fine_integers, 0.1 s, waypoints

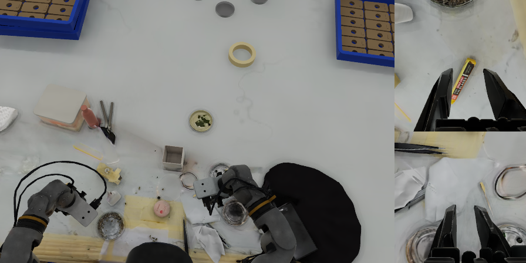R 272 -71 48, -18 39 -91, 93 35 -4, 22. L 203 314 42, 0 0 -100, -86 51 0, 36. Camera 39 -40 1030, 42 2 -91, 11 -99 2
27183,-7060,4827,-15703,-22517,-3068,2164,20306,31412,4193,15548,-27239,18,3564

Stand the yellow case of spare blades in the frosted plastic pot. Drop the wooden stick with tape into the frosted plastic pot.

28002,-6183,5018,-14969,-23470,-2853,2126,20396,31674,4183,14503,-28145,-313,3528
